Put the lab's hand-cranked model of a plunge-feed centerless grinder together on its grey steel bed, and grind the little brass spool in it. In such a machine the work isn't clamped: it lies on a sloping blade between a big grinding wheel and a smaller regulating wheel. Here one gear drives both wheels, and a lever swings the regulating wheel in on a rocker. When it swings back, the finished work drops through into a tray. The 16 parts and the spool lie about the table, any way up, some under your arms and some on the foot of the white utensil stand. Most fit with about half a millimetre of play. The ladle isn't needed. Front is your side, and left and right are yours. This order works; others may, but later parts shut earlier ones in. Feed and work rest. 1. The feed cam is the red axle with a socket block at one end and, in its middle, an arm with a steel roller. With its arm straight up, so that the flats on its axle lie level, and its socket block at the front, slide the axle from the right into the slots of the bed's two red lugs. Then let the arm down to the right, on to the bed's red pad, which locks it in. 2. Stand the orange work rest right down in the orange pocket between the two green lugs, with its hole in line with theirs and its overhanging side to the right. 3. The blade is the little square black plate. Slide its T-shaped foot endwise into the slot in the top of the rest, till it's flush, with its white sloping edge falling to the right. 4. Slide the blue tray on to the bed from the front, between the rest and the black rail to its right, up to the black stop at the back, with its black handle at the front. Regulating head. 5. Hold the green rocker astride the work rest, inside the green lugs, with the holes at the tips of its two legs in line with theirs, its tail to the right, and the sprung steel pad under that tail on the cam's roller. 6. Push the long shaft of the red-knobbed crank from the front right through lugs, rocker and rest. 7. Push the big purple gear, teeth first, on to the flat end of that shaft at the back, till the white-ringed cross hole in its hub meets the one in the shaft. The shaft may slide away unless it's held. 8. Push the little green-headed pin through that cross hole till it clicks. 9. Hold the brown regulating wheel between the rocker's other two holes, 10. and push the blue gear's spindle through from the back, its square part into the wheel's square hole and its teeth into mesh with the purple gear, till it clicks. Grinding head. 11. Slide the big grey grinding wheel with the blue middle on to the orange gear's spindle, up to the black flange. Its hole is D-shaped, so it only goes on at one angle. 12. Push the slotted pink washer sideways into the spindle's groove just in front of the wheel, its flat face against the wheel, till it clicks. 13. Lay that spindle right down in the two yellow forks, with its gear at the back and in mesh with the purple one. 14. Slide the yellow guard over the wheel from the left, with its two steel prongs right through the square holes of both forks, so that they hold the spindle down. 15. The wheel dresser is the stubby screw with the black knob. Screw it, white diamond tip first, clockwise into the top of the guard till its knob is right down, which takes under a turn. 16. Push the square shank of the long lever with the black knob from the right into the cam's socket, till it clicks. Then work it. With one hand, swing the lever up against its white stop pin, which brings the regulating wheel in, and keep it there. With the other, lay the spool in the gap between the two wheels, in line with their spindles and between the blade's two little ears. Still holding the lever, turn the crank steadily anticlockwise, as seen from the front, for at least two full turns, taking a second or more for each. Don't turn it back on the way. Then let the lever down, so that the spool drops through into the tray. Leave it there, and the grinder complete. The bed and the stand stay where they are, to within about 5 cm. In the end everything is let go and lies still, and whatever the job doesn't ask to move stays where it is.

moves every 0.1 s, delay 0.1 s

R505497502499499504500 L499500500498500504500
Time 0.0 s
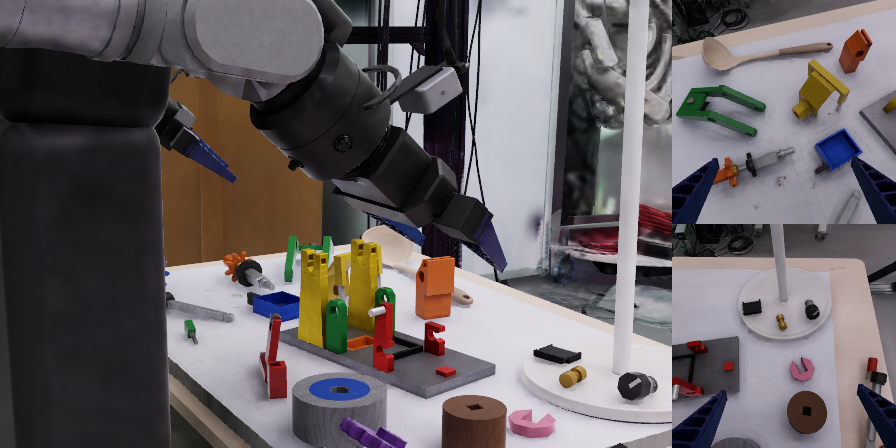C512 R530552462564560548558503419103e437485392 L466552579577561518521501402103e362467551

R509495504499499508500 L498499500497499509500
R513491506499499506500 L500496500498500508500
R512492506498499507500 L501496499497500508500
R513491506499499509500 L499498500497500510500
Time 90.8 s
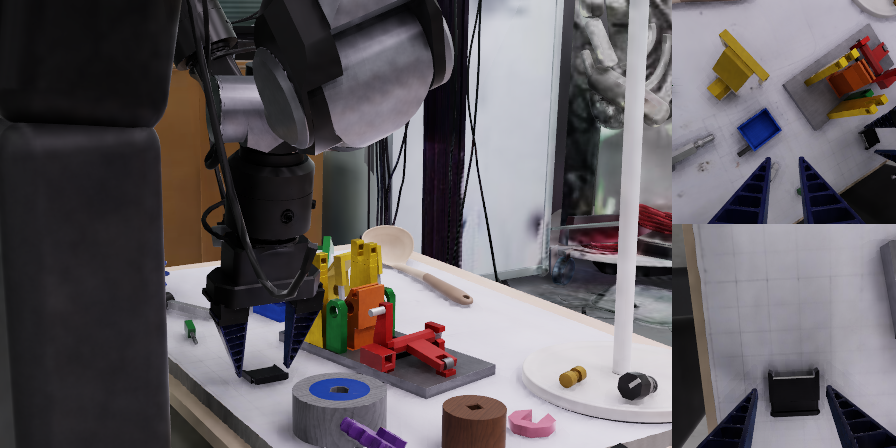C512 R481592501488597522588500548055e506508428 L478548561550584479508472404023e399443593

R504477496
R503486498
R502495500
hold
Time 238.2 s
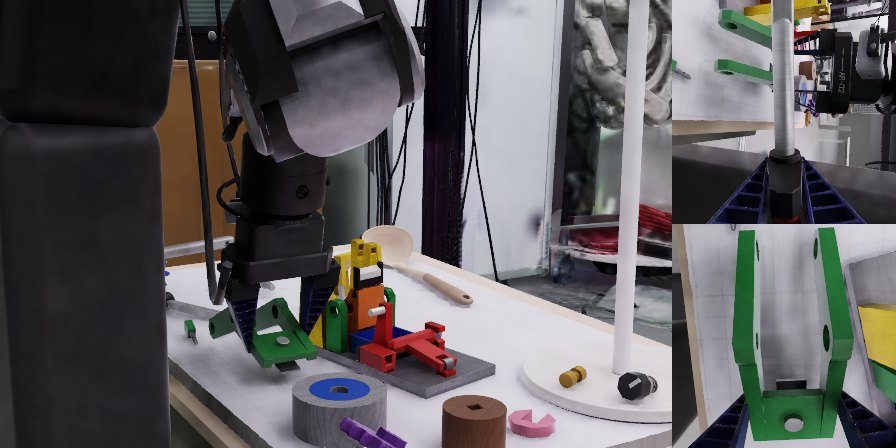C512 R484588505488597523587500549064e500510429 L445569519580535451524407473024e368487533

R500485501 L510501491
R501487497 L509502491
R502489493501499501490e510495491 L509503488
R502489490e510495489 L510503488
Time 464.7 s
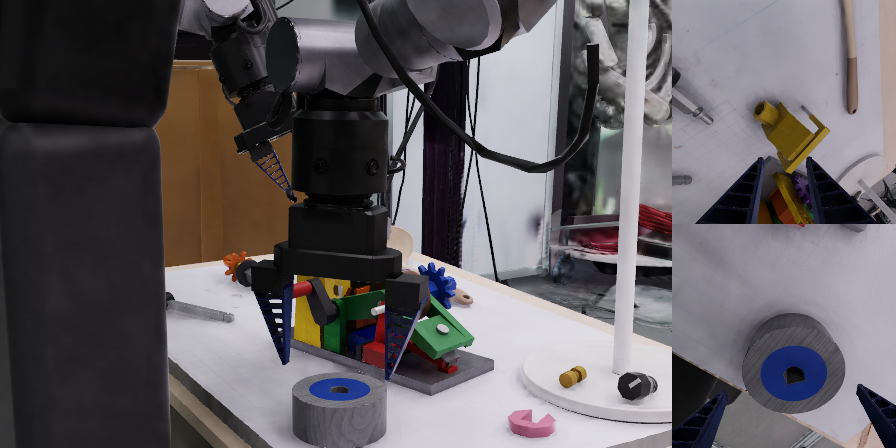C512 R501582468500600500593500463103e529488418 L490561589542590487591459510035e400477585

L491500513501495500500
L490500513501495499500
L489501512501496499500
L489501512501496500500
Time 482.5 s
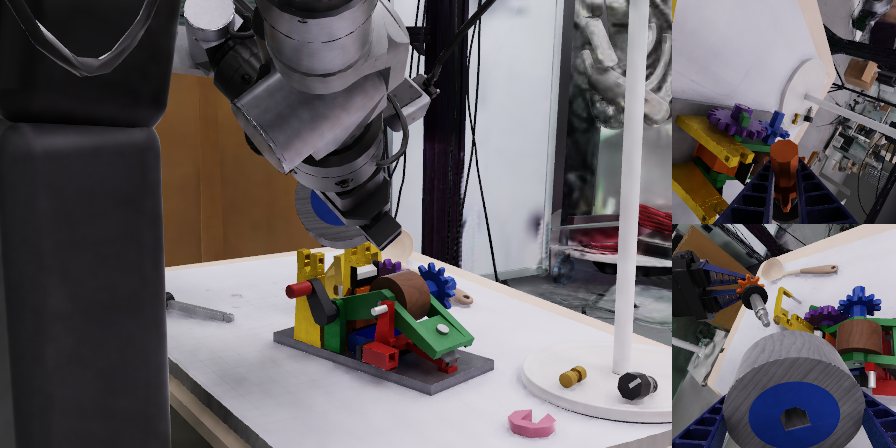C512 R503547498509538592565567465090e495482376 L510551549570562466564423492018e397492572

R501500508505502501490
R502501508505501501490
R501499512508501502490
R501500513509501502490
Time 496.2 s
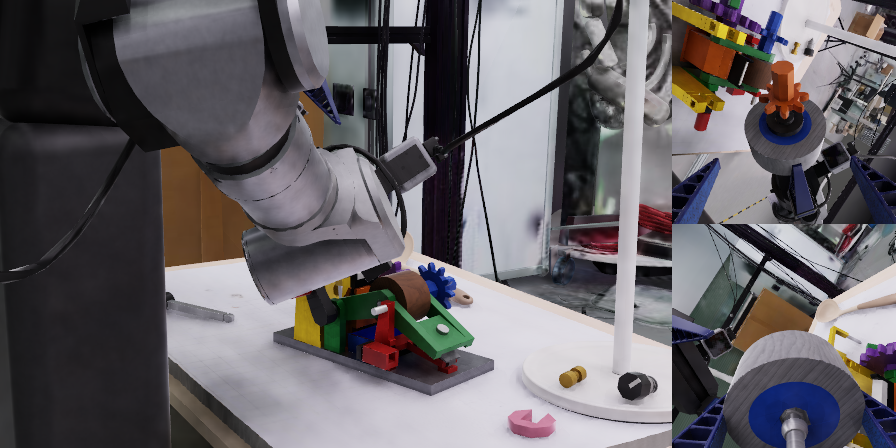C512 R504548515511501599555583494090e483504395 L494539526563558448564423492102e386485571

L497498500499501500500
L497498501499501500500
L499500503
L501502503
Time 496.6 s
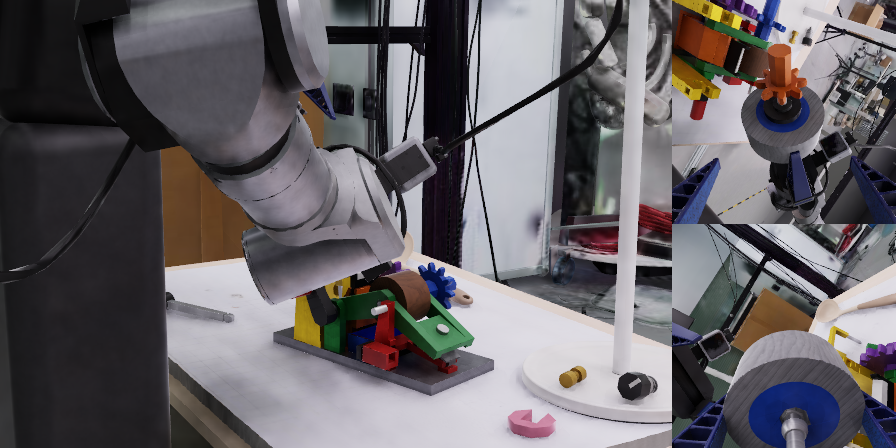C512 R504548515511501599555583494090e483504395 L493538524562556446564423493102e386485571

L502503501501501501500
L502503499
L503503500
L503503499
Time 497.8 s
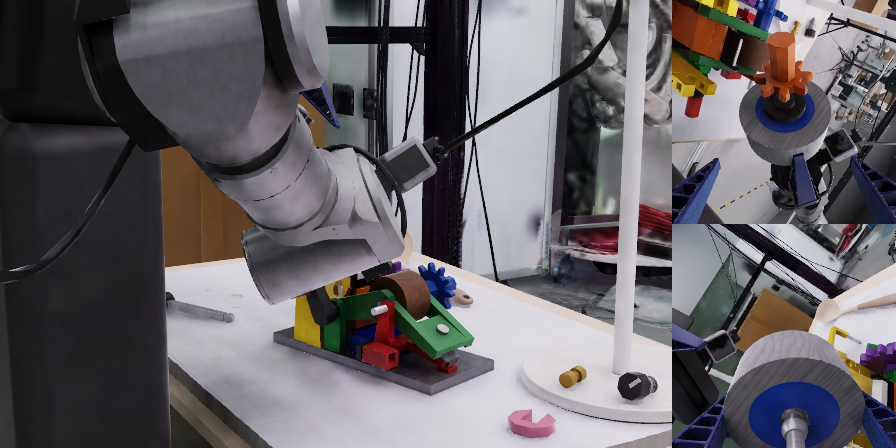C512 R504548515511501599555583494090e483504395 L494540520560556443564423493102e389488571

L502501503
L502501503
L502501503
L502500504
L502500504
L502501504
L502501504
L502500504
L502500504
L502500504
L506504501
L510507498501500501500
L510508497
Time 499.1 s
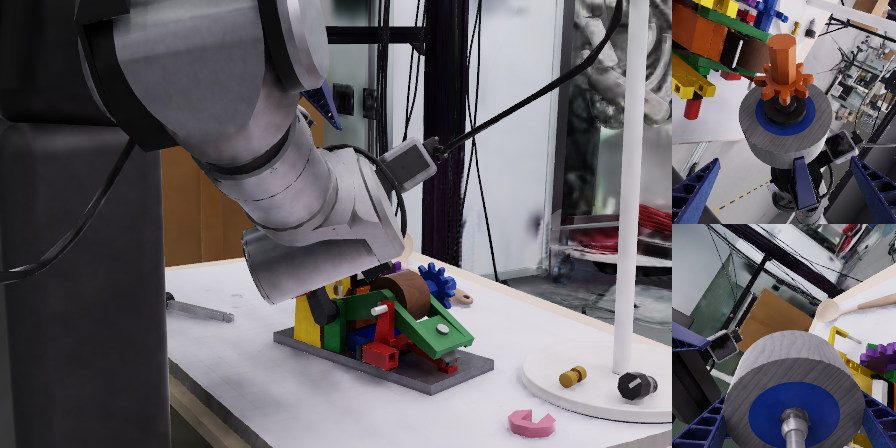C512 R504548515511501599555583494090e483504395 L495541519560556443565424493102e390490570

L510507497500499500500
L509508497
L509507497
L507505500
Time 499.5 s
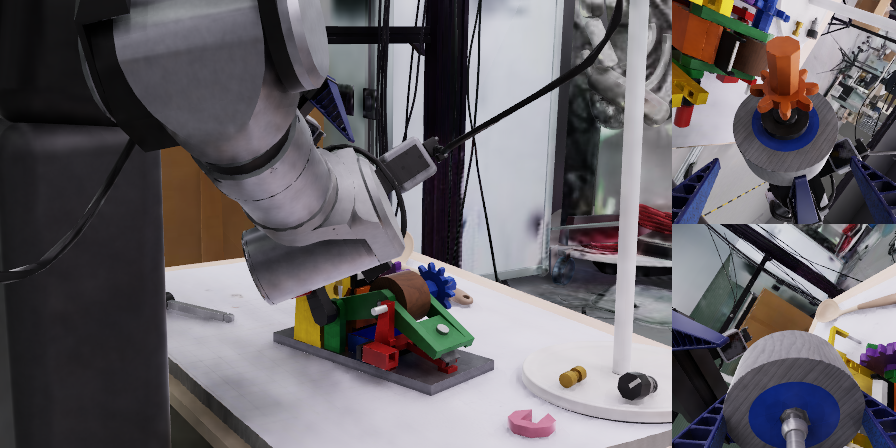C512 R504548515511501599555583494090e483504395 L498544517560556443565424494102e393493569

L507504500
L507505499
L507506498
L506506499
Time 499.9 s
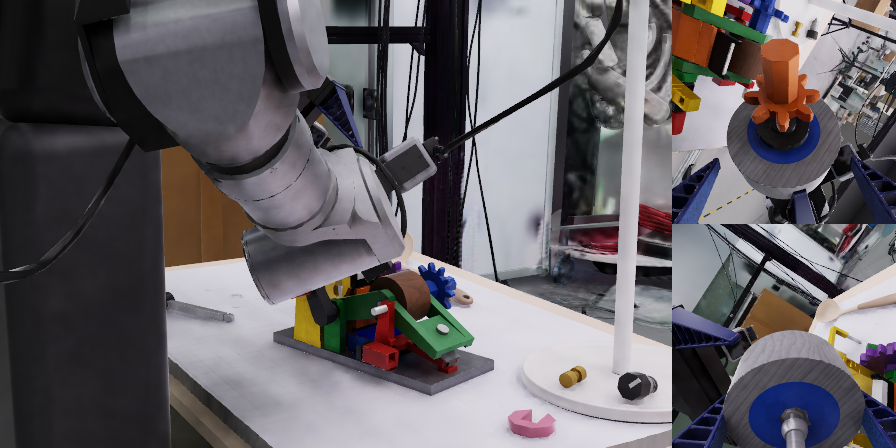C512 R504548515511501599555583494090e483504395 L500545515560556443565424494102e395495568

L506505500
L505503501
L505503502
L505503501
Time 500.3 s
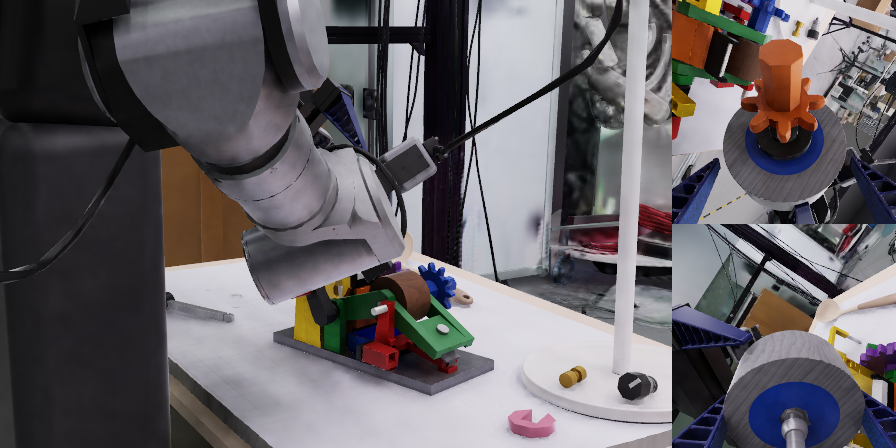C512 R504548515511501599555583494090e483504395 L502547514560556443565424494102e397497567

L505504501
L504504501
L504504501
L505503501
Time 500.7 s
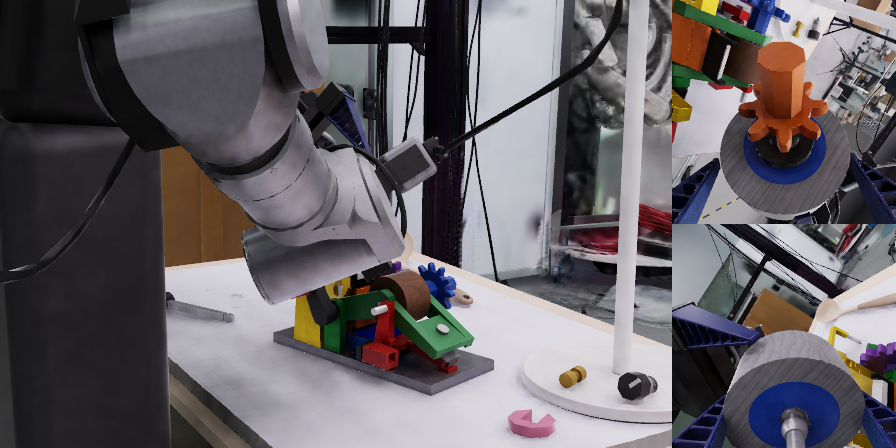C512 R504548515511501599555583494090e483504395 L503548513560556443565424494102e398498566

L505503501
L505504501
L504503501
L504503502
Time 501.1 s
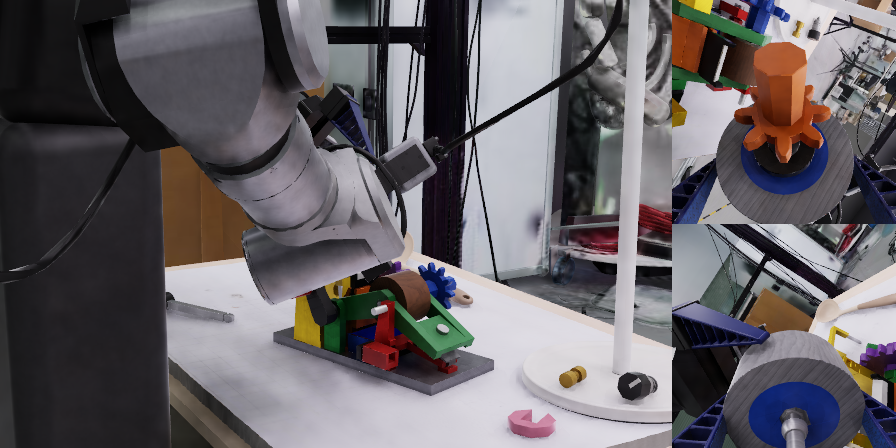C512 R504548515511501599555583494090e483504395 L504549512560556443565424494102e399499566

L504503501
L505504501
L504503502
L503502503
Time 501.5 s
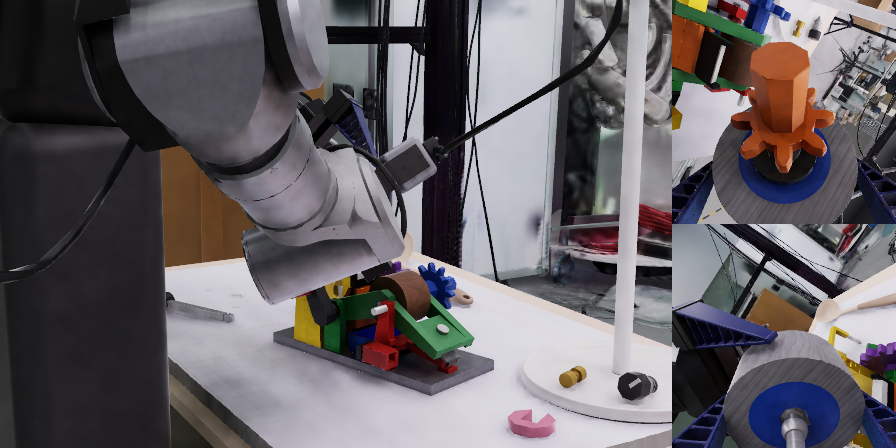C512 R504548515511501599555583494090e483504395 L505550511560556443565424494102e400500565

L502501503
L502501503
L502501504
L502501504
L502501504
L502501504
L502501504
L502500503
L502500502
hold
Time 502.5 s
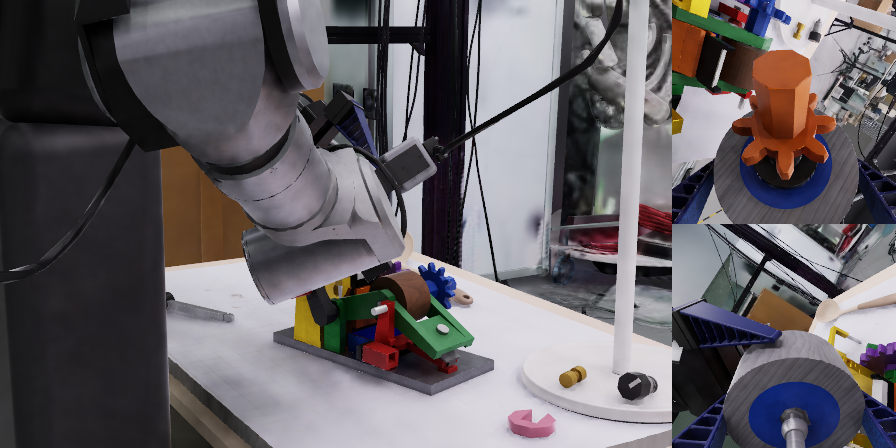C512 R504548515511501599555583494090e483504395 L505550512560556443565424494102e400500565

hold
hold
L501500501500500500460
L501500501500500500460
L500500500500500500460
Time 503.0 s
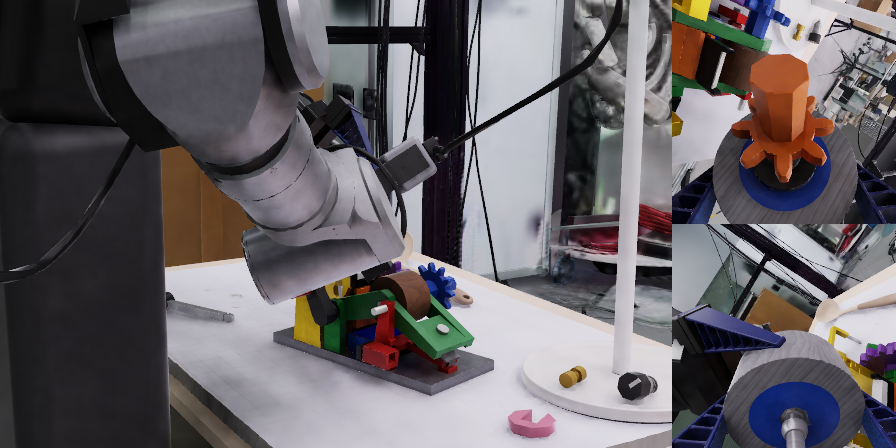C512 R504548515511501599555583494090e483504395 L505550512560556443565424493090e400500565

L500500500500500500460
L500500500500500500460
hold
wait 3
R500500500501500500514
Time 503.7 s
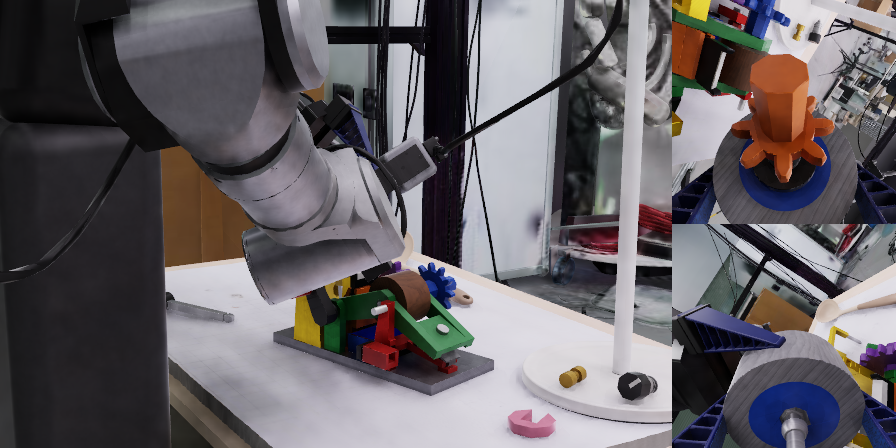C512 R504548515511501599555583494090e483504395 L505550512560556443565424493090e400500565

R500500500501500500514
R501500500500500500512
R501502500
R501502500
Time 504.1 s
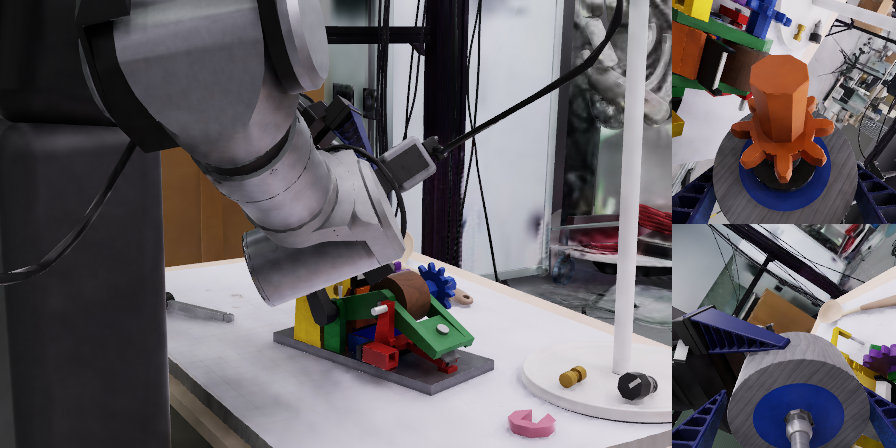C512 R504548516510499599555583495102e483503395 L505550512560556443565424493090e400500565

R501502499
R501502499
R499502484498501500500
R497502470496501499500
R497504475497500500500
R497501476491500499500
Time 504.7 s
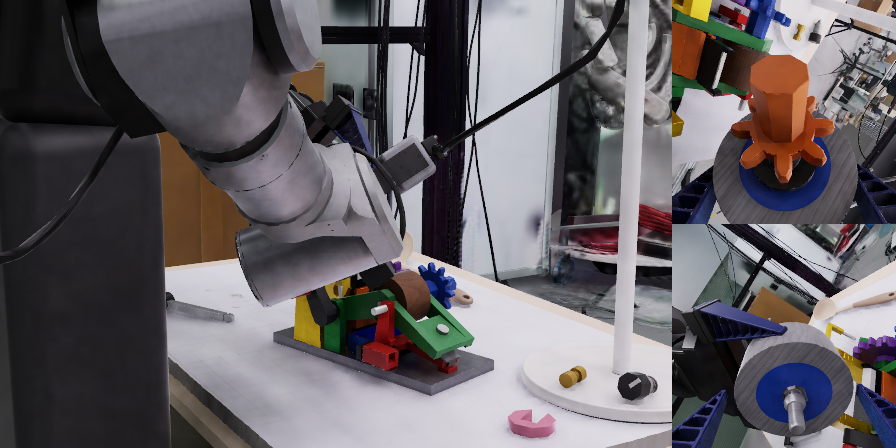C512 R503548508510502599556583493103e483498388 L505550512560556443565424493090e400500565

R497501470483500497500
R496498465480499496500
R498496467481499497500
R505503469481498497500
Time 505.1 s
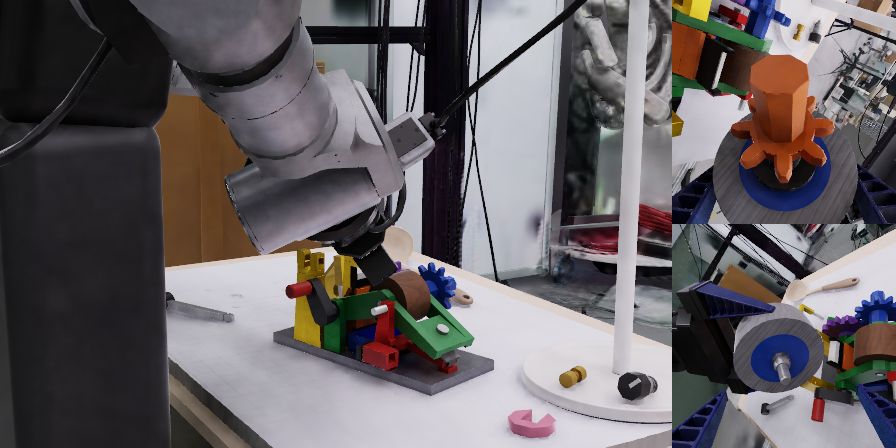C512 R503548495511528596560575472103e487486377 L505550512560556443565424493090e400500565

R512510472481498497500
R518514475481497497500
R519515477481497497500
R521517478481496496500
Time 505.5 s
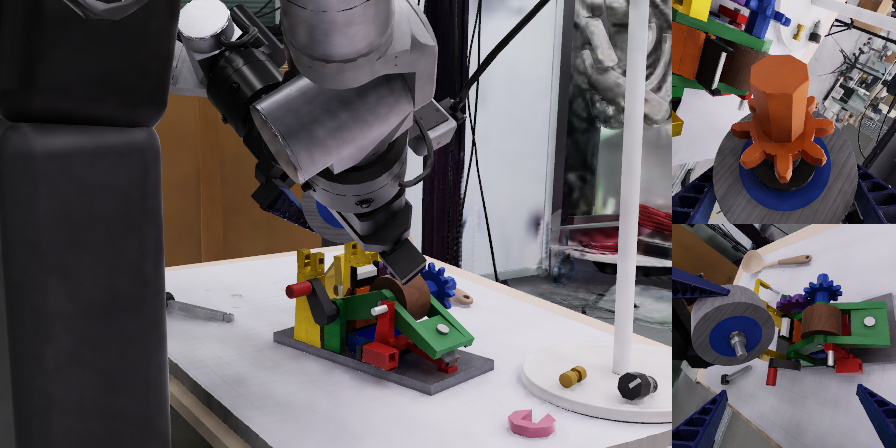C512 R508553485509550586564564456103e499474373 L505550512560556443565424493090e400500565

R521517479482496497500
R523518479481496497500
R522519480481495498500
R524518481481494498500
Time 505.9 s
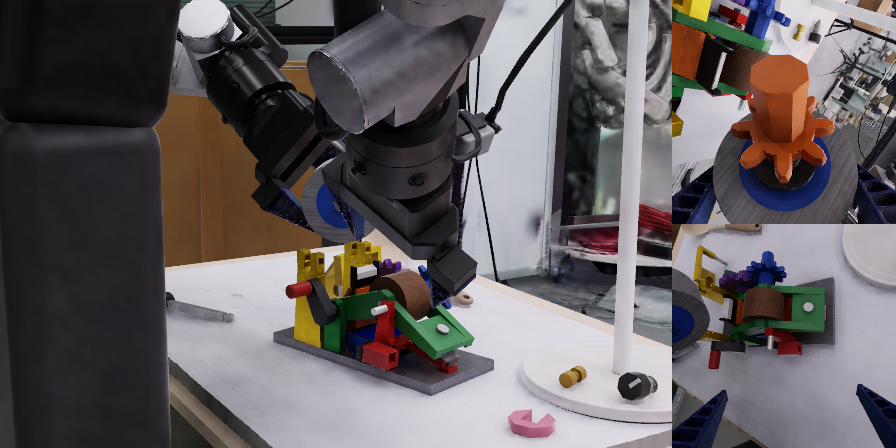C512 R518561476506573568569546444103e520462381 L505550512560556443565424493090e400500565

R527519480480495497500
R528519481480495497500
R527519483481494498500
R529519485481494498500
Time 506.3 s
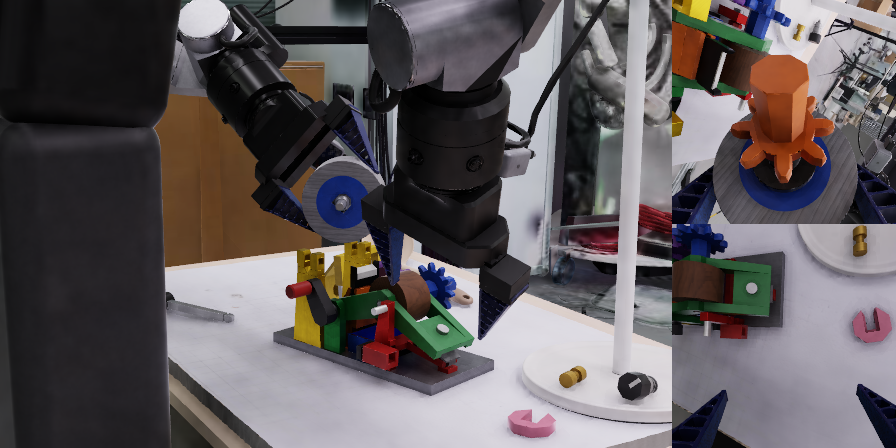C512 R526568469504587549574530439103e532457391 L505550512560556443565424493090e400500565

R530520486481494499500e520502533
R532519493481494500500e517508537
R533517498482495499500
R523509502490497499500
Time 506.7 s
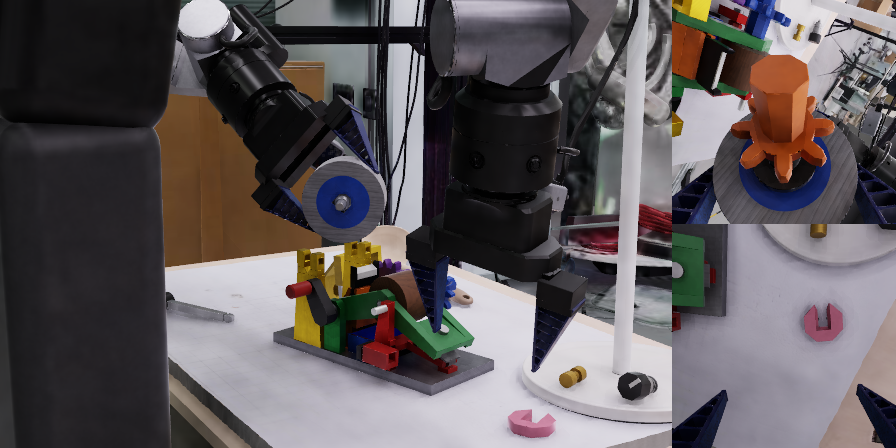C512 R537576465501597523579513441103e540458406 L505550512560556443565424493090e400500565

R518508502490498500500
R517510503488497500500
R519509509490496500500e503515530
R514507503493498500500e500513517
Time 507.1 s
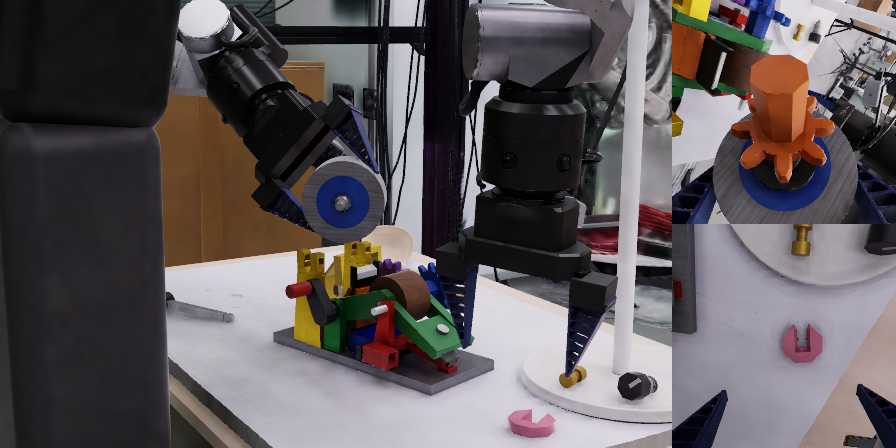C512 R544580467500600509582505444103e543461419 L505550512560556443565424493090e400500565

R507508501496500500500
R502510499497500500500
R501510498
R501509497498500500500
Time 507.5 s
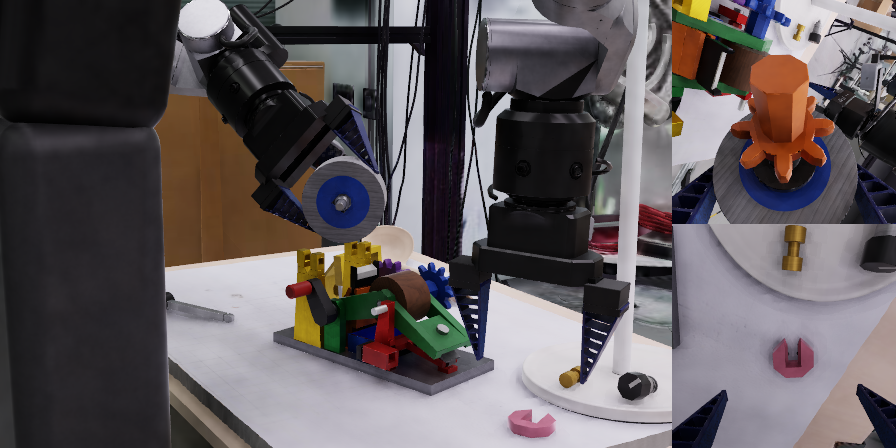C512 R547583469500600504583502444103e543465424 L505550512560556443565424493090e400500565

R501508497
R500507498498500501500
R500506497
R501506498498499500500
